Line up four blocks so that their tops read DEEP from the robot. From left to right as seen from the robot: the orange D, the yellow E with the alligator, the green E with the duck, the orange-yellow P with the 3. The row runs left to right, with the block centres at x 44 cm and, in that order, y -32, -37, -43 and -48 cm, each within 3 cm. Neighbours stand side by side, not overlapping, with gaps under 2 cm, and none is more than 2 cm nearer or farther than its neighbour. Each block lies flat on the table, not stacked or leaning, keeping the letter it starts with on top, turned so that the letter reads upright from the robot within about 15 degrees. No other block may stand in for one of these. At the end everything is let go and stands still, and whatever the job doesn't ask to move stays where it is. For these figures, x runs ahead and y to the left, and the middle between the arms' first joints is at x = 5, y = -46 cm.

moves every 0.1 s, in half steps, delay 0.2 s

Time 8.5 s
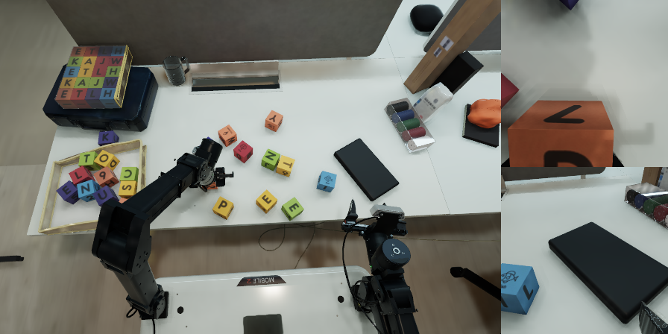C566 R583692308510525596599504488088 L462715335500597525600499504043

L500500500500500500524
L500498500500500500524
L500498500500500500515
L500496500
L500472498
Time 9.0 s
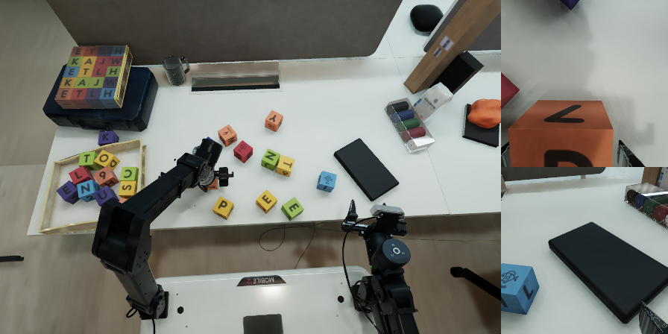C566 R583692308510525596599504488088 L462715335499597525600499504065

L500448494
L511438491498508502500
L519444485496516502500
L554456469492532503506
L581458461492544503506
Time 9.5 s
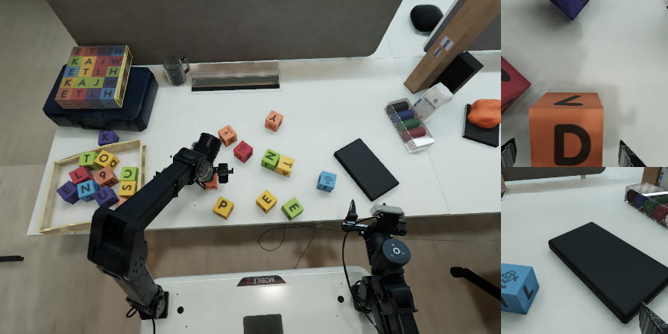C566 R583692308510525596599504488088 L463707334500597525600500502066

L609464451490556501508
L618474446488560503505
L618486444490562503500
L614494443490560501500
L595502454492550501500
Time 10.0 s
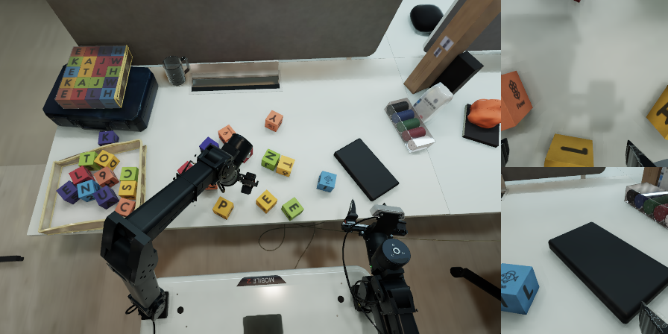C566 R583692308510525596599504488088 L485697326506598520593502465075

L581508461494542502500
L558514472496532500500
L546516477496526500500
L531514486498518498500
L523512489498514498500
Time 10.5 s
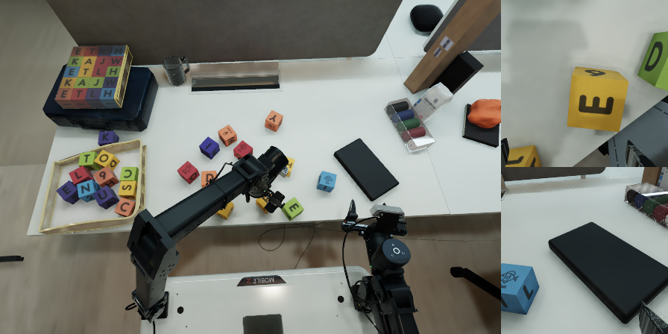C566 R583692308510525596599504488088 L504699317510599513576501435076

L514508493498508498500
L508506495
L506504496
L504502496
L504502496
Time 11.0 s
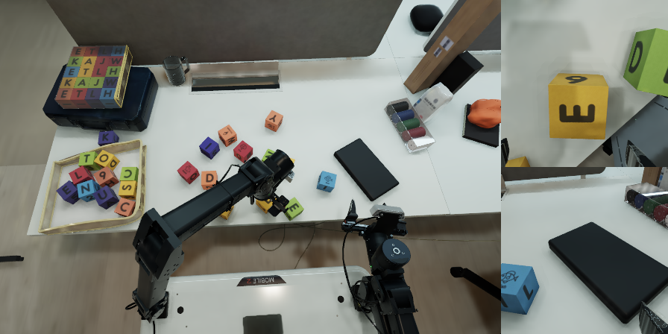C566 R583692308510525596599504488088 L507700316511599512571500430076

L504502496
L502502496
hold
hold
hold
hold
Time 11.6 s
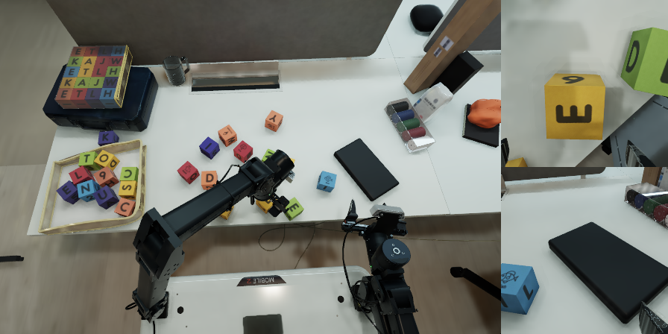C566 R583692308510525596599504488088 L508701315512599511571499429076

L504522502
L506542504
L508556507
L507558509
L507546509
L505536508
L504524506
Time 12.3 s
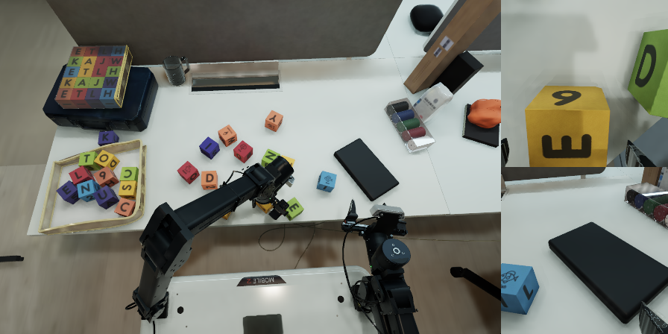C566 R583692308510525596599504488088 L509710316512599511570499429076

L502516506
L500508504500500500491
L498504504500500500491
L498504502500500500464
L498506502500500500469
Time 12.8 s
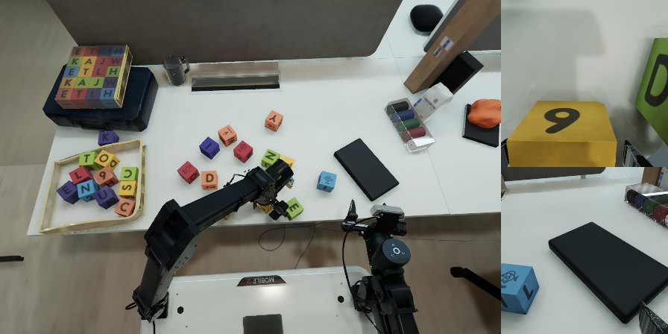C566 R583692308510525596599504488088 L510716316512599511570499429070

L498504502500498500482
L498500502500498500494
L498474502500498500494
L498448502500500500494
L498430502500500500504
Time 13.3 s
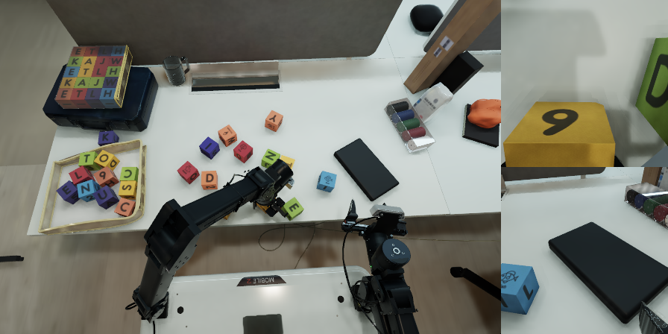C566 R583692308510525596599504488088 L510716317512599511570499429043

L498422500
L496436498
L496448496
L494468496
L496484496
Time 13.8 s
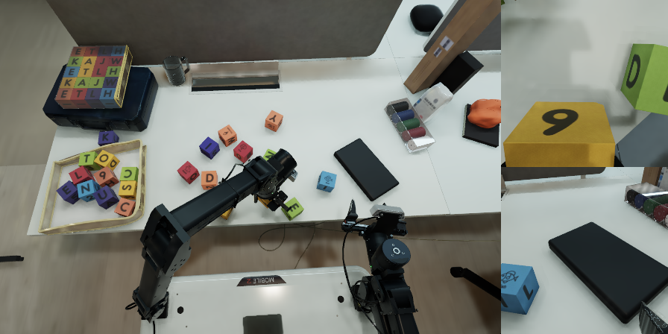C566 R583692308510525596599504488088 L510702317512599511570499428043

L498492498
L498492500
L498492500
L498492500
L500492500
L500494502
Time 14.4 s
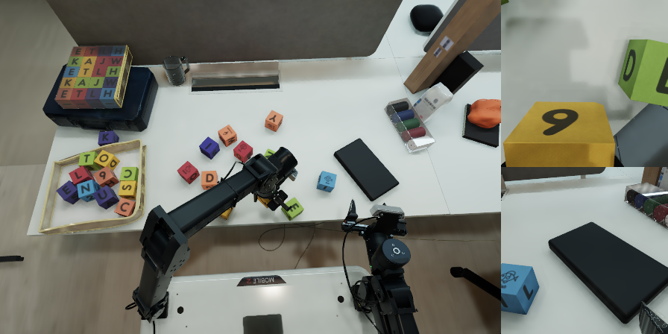C566 R583692308510525596599504488088 L510700317512599510570499428043

hold
hold
hold
L479488513500512500500
L458478523500526502500
L427474543500544502500
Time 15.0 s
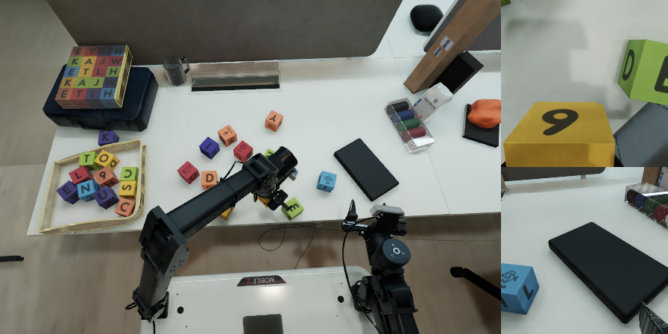C566 R583692308510525596599504488088 L510699317512599511570499428043

L406478554500558502500
L392490559500568502500
L390498559502574502500
L409514548500568500500
L427526539500560500500
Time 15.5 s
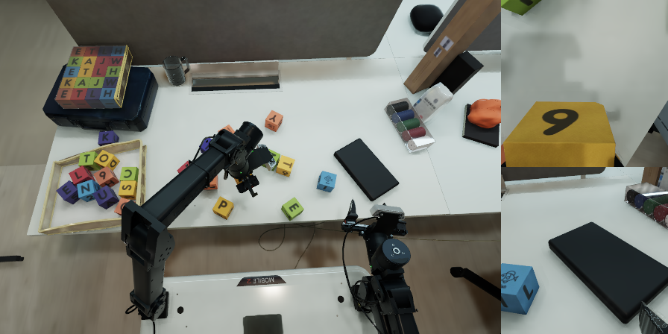C566 R583692308510525596599504488088 L489694329514599506540500408043

L463546518498544498500
L486554507498530498500
L502560500498516498500
L504564500498508498500
L504562500
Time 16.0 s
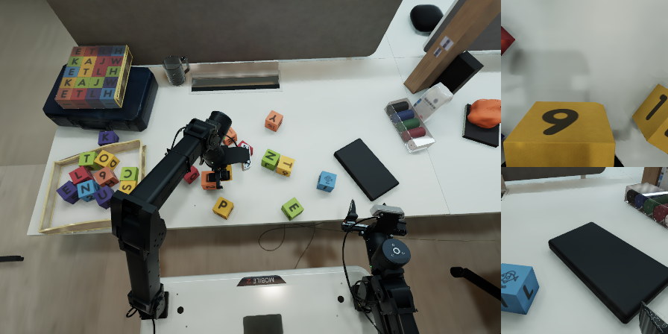C566 R583692308510525596599504488088 L475701336515599502507501400043

L504560502
L504550502
L504542500
L504528500
L504522498
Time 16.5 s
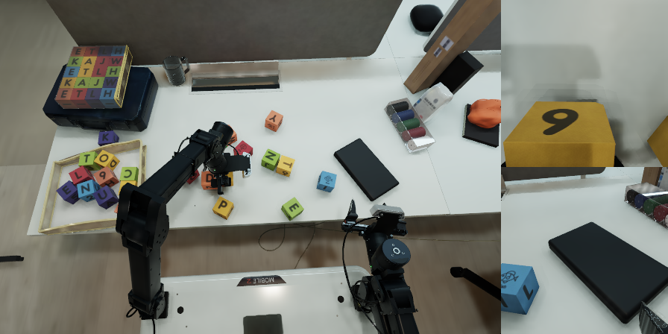C566 R583692308510525596599504488088 L476712336515599501505501400043

L504516498
L502514496
L502512496
L502510496
L502510496
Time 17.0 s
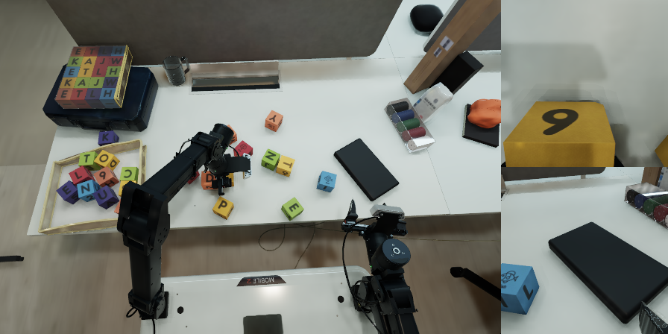C566 R583692308510525596599504488088 L476715336516599502505501400043

L502510496
L500508496
L500504498
hold
hold
hold
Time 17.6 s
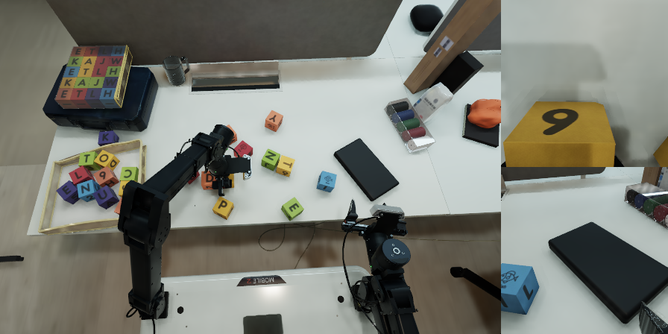C566 R583692308510525596599504488088 L476716336516599501504500400043

hold
R474492500482496493500 L500500500500498500524
R448482503465490486500 L500500500500500500524
R422480503447486479492 L500498500500500500515
R410492502438484474492 L500496500
R402510500432478473492 L498470500
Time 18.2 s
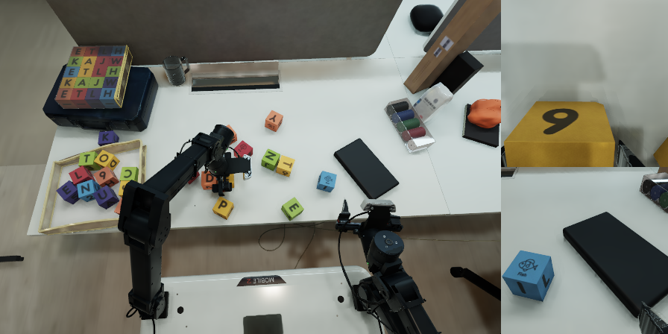C566 R575689309506540592600496496087 L476716336516599500504500400065

R402520496431474475495 L496444498
R400530493429466481500 L487434489500506500500
R398534491429462487500 L479434481500512500500
R407538488436462492500 L457440453500526502508
R415540486442460494500 L438444430500536502508
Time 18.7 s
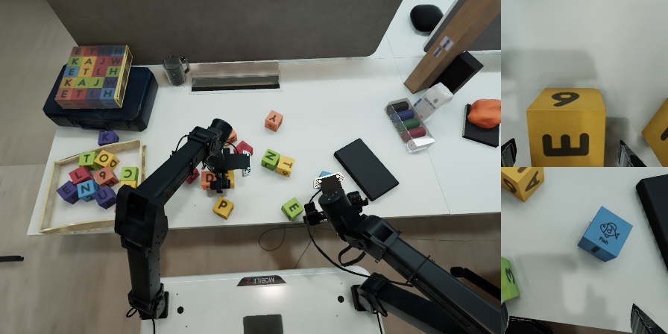C566 R550691311500581558595483525077 L475707335516599500502500400066

R437536486454466497500 L422450411500544502507
R453530487464472500500 L414460406500548502500
R473522488474482500500 L423476415498546500500
R483518491480486501500 L435486426498540500500
R493508491488492499500 L454500443500532500500
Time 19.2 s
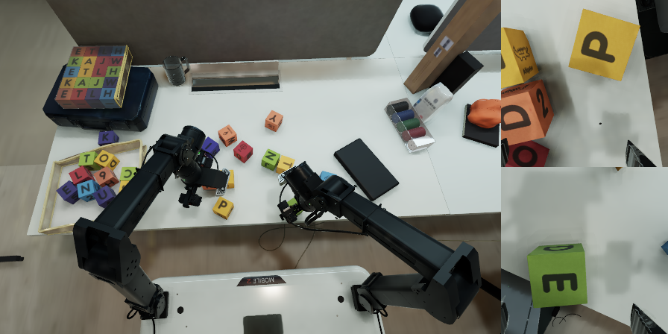C566 R534700310492597523585494552077 L459696318515599496475500403076

R499502492494496500500 L465504456500524500500
R503498492 L476510470500518500500
R500500494 L483512481500514500500
R501500492 L493508491500508500500
R501500492 L498502496
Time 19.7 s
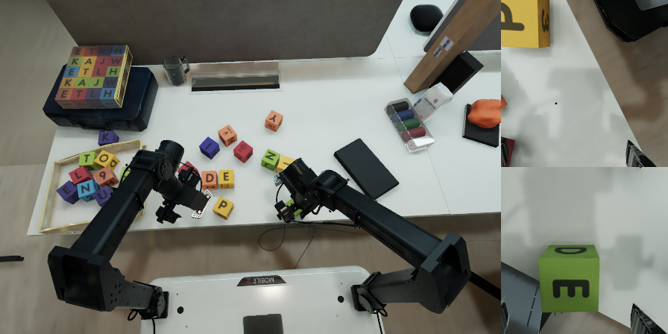C566 R532701310491598517583497555077 L449696307515599492456499410076

R502500494
R500498496
hold
hold
hold
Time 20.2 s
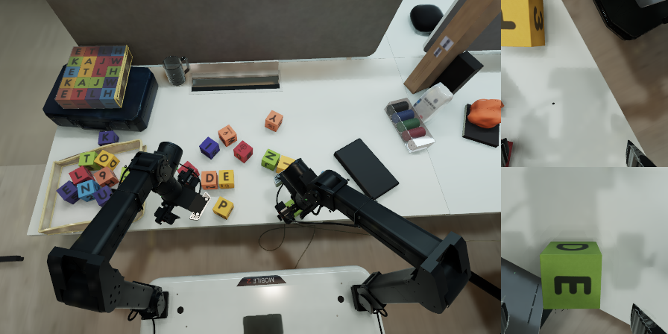C566 R532701309491598516583498556077 L449697307515599492454500411076

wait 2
R498520502
R496542504
R495558508
R493562510
R493552510
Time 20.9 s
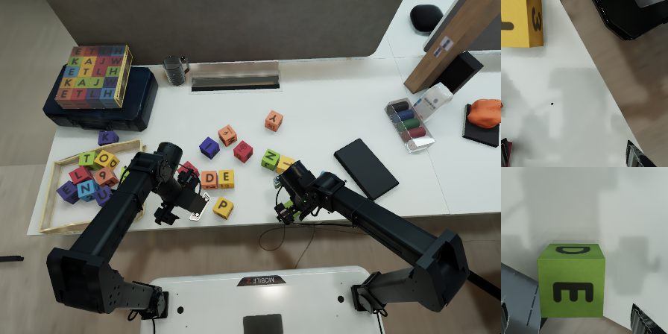C566 R532704309491598516583498556077 L449697307515599492454500411076

R495542508
R497528508
R500520506
R500512504500500500490
R500510500500500500490
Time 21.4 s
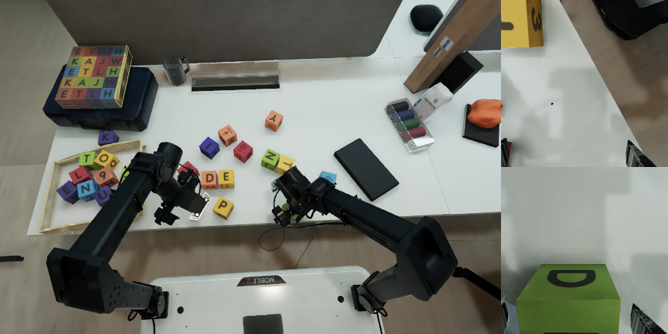C566 R531715310491598516583498556077 L449697307515599492454500411076

R502508500500500500464
R502510500498500500469
R502506500498500500482
R502504500500500498494
R502478500500500498494
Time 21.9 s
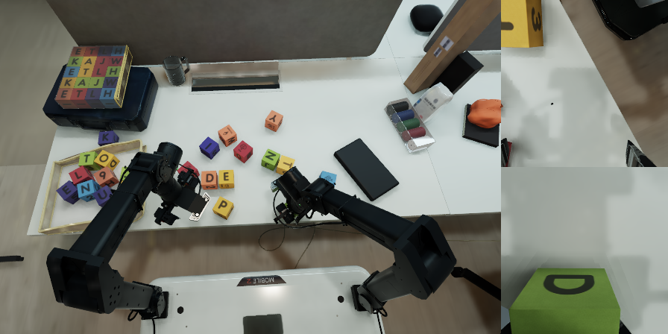C566 R531716311491598516583499556043 L449697307514599492454500411076

R502452500500500498494
R502434502500500500504
R504434498
R506448496
R504456496
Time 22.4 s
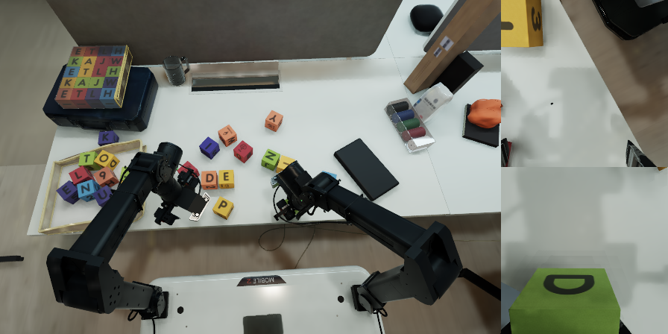C566 R530709311490598517583499556043 L448697307514599492454500411076

R504478496
R502492496
hold
hold
hold
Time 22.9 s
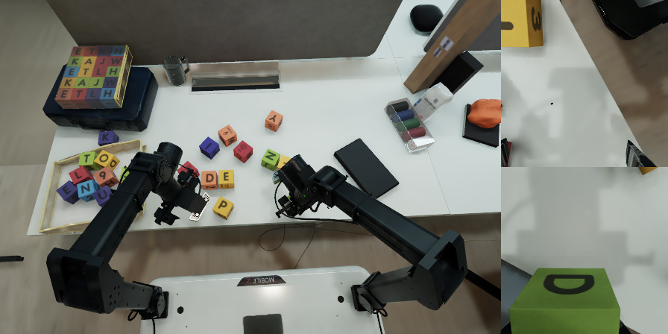C566 R531700311491598516582499557043 L448697307514599492454500411076

hold
R477488515500482498500
R456476531500466496500
R422474551498442496500
R404476560496426496500
R389486567496414498500
R389494567498410498500
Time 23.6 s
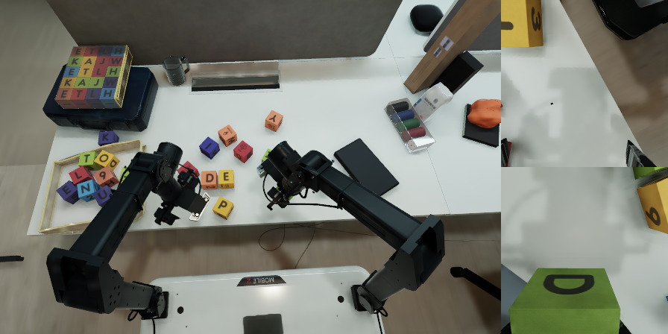C566 R519695319488598514566498575043 L448697307514599492454500411076

R398508559498416498500
R408518552498422498500
R440536530498440498500
R471550510498456498500
R488552503498476500500
